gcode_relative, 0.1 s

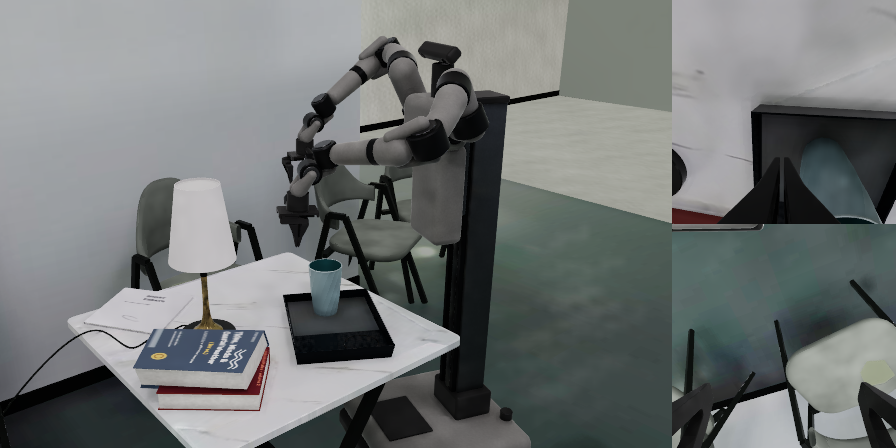R 266 -361 191, 1 -1 -100, 100 -2 1, 89. L 439 92 166, 4 0 -100, -99 16 -3, 2. Camera 942 1685 825, -34 -88 -34, -93 36 0

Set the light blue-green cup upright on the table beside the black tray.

T1 G91 G1 X0.0 Y0.0 Z0.0 A0.0 B0.0 C0.0 S89.1
T2 G91 G1 X-8.9 Y12.4 Z3.0 A-0.2 B0.2 C0.3 S27.4
